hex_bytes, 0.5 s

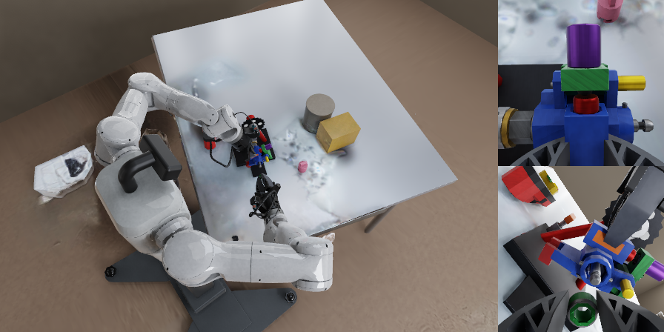R 52 1096 584, -24 12 96, 51 -83 23, 21. L 16 1060 680, 44 89 11, 23 1 -97, 25. Camera 1199, 0 86 51, 100 0 0

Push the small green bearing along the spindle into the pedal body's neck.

803827857780841801FFF800800800800800800FFF
